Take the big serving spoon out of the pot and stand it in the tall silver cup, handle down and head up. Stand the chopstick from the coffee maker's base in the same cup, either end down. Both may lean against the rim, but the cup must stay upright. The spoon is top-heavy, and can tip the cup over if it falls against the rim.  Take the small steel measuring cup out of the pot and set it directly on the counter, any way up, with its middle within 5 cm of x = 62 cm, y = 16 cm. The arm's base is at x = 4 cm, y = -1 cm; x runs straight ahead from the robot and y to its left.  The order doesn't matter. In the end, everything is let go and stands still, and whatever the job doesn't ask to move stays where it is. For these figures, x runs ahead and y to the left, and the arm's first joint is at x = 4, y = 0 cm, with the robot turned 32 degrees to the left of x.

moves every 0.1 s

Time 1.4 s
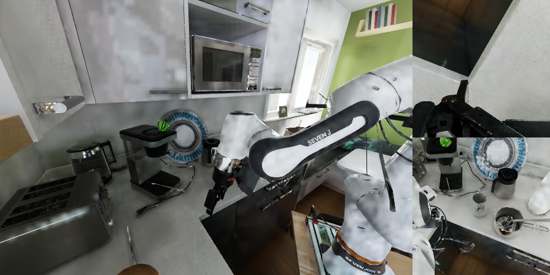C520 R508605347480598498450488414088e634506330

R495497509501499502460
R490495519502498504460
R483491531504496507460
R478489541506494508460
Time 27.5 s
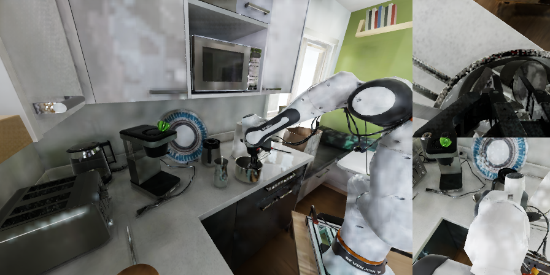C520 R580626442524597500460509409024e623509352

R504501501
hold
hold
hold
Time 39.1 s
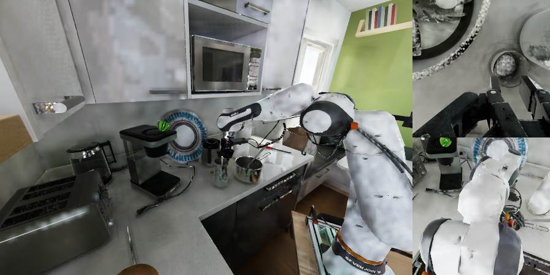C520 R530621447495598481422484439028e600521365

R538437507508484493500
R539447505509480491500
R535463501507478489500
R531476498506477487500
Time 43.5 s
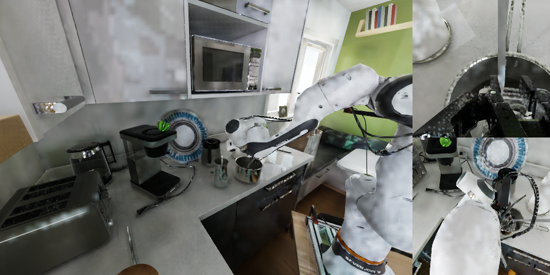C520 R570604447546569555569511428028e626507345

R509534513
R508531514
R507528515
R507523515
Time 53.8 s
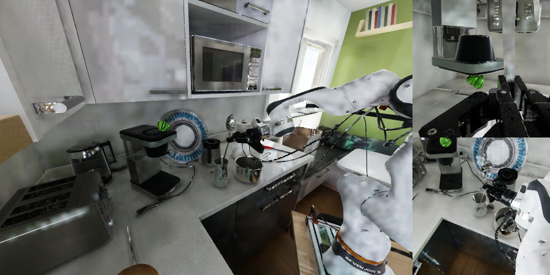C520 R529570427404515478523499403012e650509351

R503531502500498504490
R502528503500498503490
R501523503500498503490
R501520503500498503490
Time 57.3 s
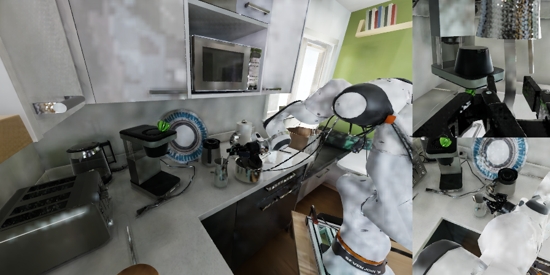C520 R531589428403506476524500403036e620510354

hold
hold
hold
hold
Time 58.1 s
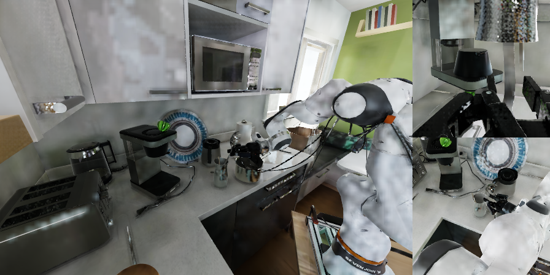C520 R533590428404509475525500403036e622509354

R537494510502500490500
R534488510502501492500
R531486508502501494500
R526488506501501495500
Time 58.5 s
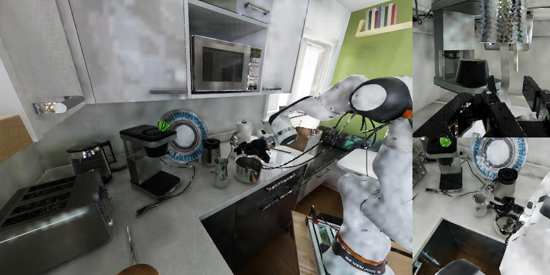C520 R541590431405518475525500403036e632508354

R521491504501501495500
R516494503501501495500
R512496501501501495500
R511498501501501495500
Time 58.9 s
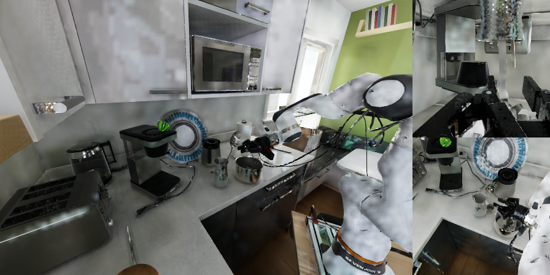C520 R547588433406522476525500403036e641508353

R510498501501501496500
R511499501500501496500
R511499501500501496500
R509500501500501496500
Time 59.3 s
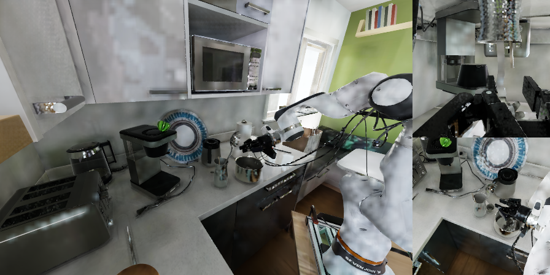C520 R550587433406525476525500403036e644508352

R506499500
R503500500
hold
hold
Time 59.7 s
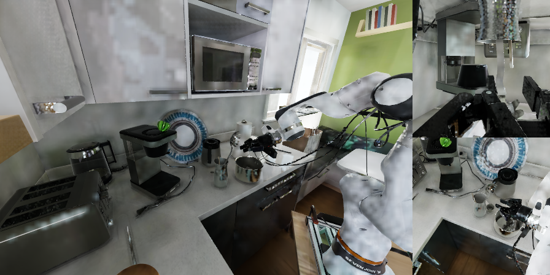C520 R551587433406526476525500403036e646508352

R502501500
hold
hold
R500500498
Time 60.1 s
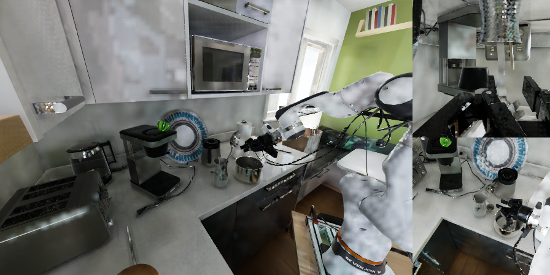C520 R552587434407527477524500403036e648508351

R499501498
R499502498
R498502499
R498501500
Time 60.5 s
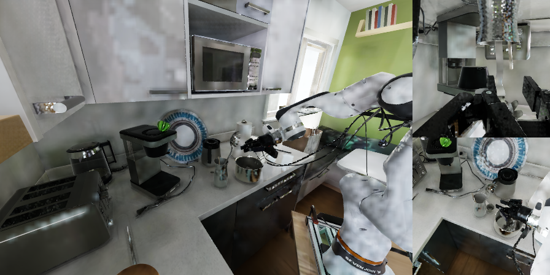C520 R551587433406527477524499403036e649508351

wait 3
R501500502
R501500502
R501500502
R501500502
R501500502
hold
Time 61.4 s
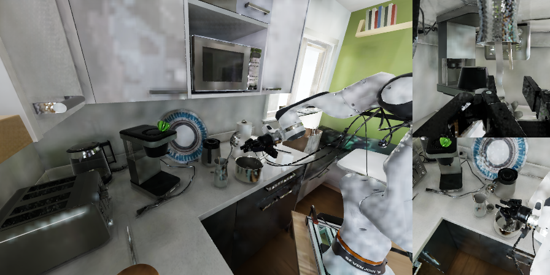C520 R551587433407527477524499403036e649508351

hold
hold
hold
hold
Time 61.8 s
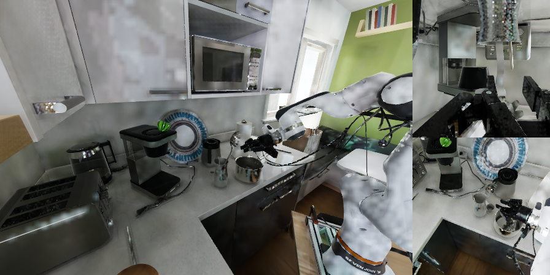C520 R551587433406527477524500403036e649508351

hold
hold
hold
hold
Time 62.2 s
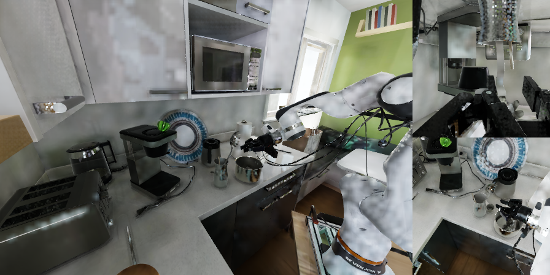C520 R551587433406527477524500403036e649508351

done
